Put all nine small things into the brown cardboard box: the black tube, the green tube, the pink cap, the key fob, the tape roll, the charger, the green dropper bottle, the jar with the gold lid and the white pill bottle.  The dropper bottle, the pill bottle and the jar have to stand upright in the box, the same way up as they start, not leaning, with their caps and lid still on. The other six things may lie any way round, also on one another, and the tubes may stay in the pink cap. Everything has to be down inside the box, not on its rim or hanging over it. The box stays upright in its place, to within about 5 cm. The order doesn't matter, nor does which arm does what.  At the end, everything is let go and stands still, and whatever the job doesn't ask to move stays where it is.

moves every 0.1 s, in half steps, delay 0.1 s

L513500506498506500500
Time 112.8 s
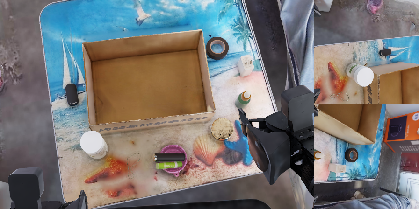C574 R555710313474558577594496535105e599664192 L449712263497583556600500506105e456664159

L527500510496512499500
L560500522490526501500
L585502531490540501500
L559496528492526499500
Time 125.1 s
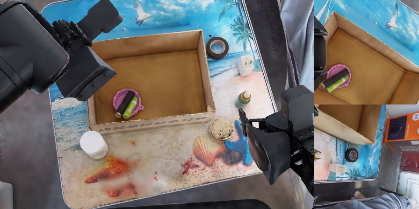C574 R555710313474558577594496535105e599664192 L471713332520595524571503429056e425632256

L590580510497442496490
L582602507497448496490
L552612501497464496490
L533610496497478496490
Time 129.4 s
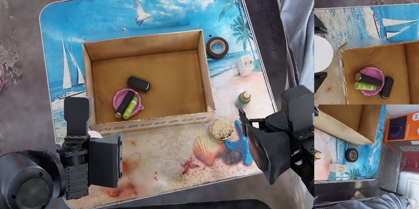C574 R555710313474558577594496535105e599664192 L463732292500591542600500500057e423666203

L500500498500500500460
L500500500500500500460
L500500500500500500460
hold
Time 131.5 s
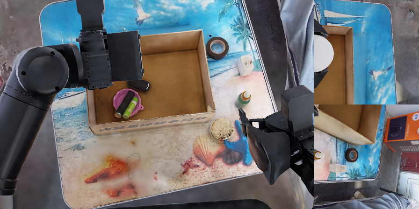C574 R555710313474558577594496535105e599664192 L473711338496590543599499512050e435654246

L499594526498496502490
L496568512
L498544502
L498522502
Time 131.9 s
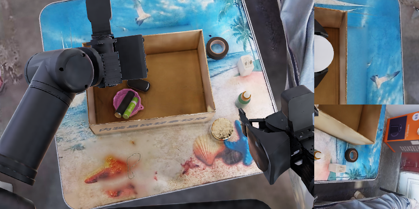C574 R555710313474558577594496535105e599664192 L473728343495591542599499514050e442653250

L500512502
L500504502
hold
hold
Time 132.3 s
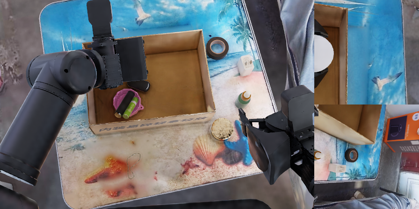C574 R555710313474558577594496535105e599665193 L473730343494591542599500514050e443653251

hold
R501500508492502497500 L500500502500500500515
R500500518486502496500 L500500502500500500515
R500492548473504492483 L500498500500500500513
R503496567459508487483e463550665 L500494500
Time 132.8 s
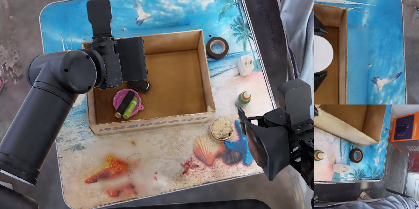C574 R555712314476567570594497534103e597667200 L473730343495591542599500514062e443653251

R500486593455510486464e438540714 L500478500
R505486603453510486473 L498464500
R496484574475506493483 L500474502
R515512569457510486481e543436683 L499444496
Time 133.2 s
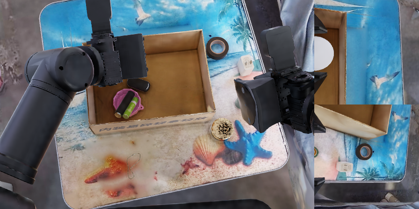C574 R553714326485586548595499531066e591671237 L473726343495591542599499514064e440652250

R523528586440514482485e516406722 L494408485e461488493
R522546594434514483490e484386730 L481394463e441500470
R528556598436516482500e457362720 L468402437
R525548572456512484500e463386659 L458440404
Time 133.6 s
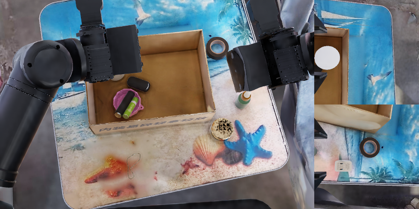C574 R554722335492597523596501527052e593662260 L469709337494591541599500515064e433652246

R520538547475508489500e475416600 L452466389
R521514525493504493500 L443490376
R507504505 L445496376
L446502374
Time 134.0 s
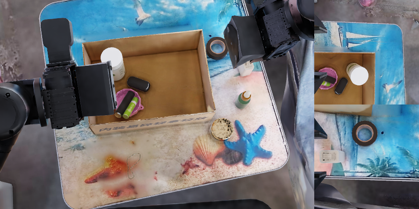C574 R556728343498600507597500523051e589648278 L458703314494591542599500514064e418655226

L446502374
Re515488506 L449504380
Re519486507 L452504387e434430389
R512500502 L466506419e453438423
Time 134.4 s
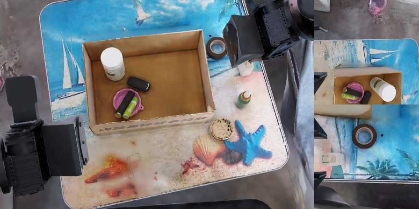C574 R555728343496600507597502522051e590647279 L447704289495591542599499514064e404649203

R506500501 L478506449
L491504477
L497502492
hold
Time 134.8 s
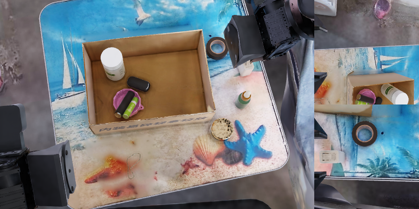C574 R556728343498600507597501523051e591646279 L443705280494591542599500514064e398641193

hold
hold
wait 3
R502512498500498500500
R502524498500494500500
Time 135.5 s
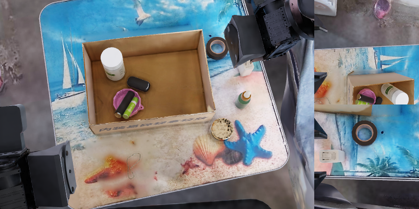C574 R556729343498600507597500523051e590646280 L443705280495591542599500514064e398641192

R502540498
R502550500
R499542496
R495530495
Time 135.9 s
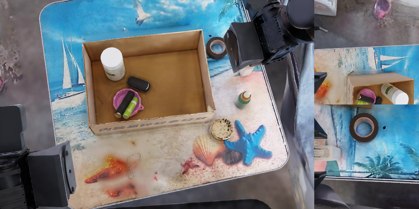C574 R557736343498600507597500525051e589646280 L443705280495591542599500514064e398641192

R496516499
R496510498
R496504499500498500460
R494502499500498500460e505492505
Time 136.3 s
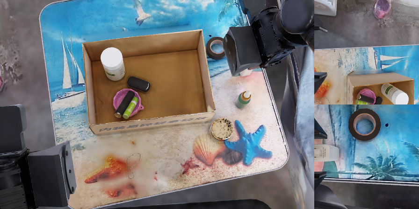C574 R557740343499600507597499525045e587646280 L443705280495591542599500514064e398641192

R494500499500498502461e505492505
R508500501500498498476
R504500501500500500476
R498500498500500502476
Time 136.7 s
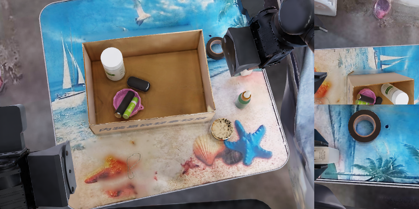C574 R557740343499600507597499526026e588645281 L443705280495591542599500514064e398641192

hold
hold
R498486500
R498472500
